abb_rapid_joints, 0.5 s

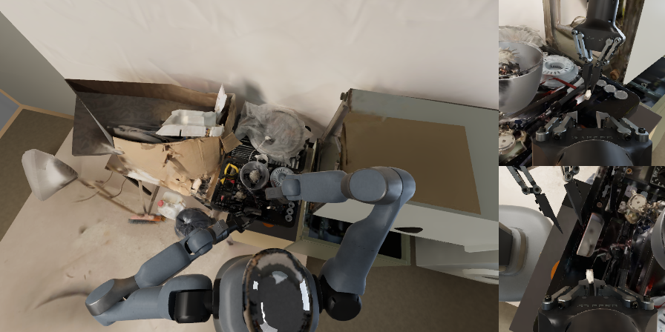R joints -105 -76 53 118 85 -13 -19, 349 -72 58, -1 21 -98, 100 10 1, 8. L joints 67 -25 4 -136 -41 23 4, 311 11 76, 44 -75 -50, -86 -51 1, 29. Camera 67 55 1201, 40 -2 -92, -4 -100 1
T_ROB_R: MoveAbsJ [-105.5,-75.6,53.2,117.9,85.5,-13.0,-18.7], vmax, fine, tool0;
T_ROB_R: g_MoveTo 8.4;
T_ROB_L: MoveAbsJ [66.5,-25.0,3.6,-136.5,-41.2,23.3,4.1], vmax, fine, tool0;
T_ROB_L: g_MoveTo 28.7;

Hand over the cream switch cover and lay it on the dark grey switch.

T_ROB_R: MoveAbsJ [-107.6,-75.1,57.8,114.5,77.3,-14.9,-25.1], vmax, fine, tool0;
T_ROB_R: g_MoveTo 0.0;
T_ROB_L: MoveAbsJ [54.9,-29.0,7.1,-127.0,-37.4,23.6,21.0], vmax, fine, tool0;
T_ROB_L: g_MoveTo 28.4;
